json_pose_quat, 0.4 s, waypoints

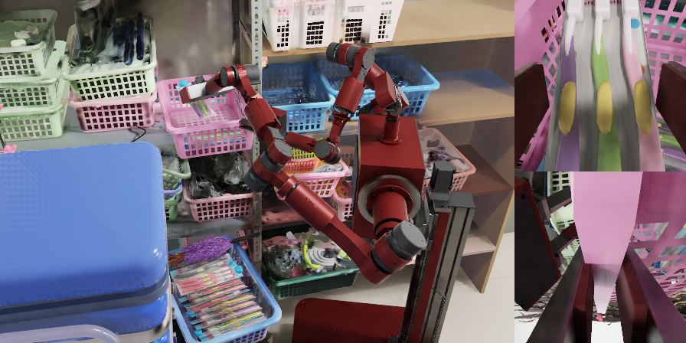R 460 -57 1123, 91 -42 0, -1 0 -100, 11. L 636 -143 1164, 50 -64 -58, -79 -61 0, 56. Camera 191 1491 2012, 12 -82 -56, -99 -14 0
{"right": {"position": [0.460, -0.057, 1.123], "rotation": [0.378, -0.383, 0.596, -0.596], "gripper": 0.011}, "left": {"position": [0.636, -0.143, 1.164], "rotation": [0.199, 0.799, -0.392, 0.410], "gripper": 0.056}}

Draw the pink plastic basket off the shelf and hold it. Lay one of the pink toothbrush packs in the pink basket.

{"right": {"gripper": 0.000}, "left": {"position": [0.643, -0.160, 1.096], "rotation": [0.191, 0.813, -0.398, 0.381], "gripper": 0.015}}
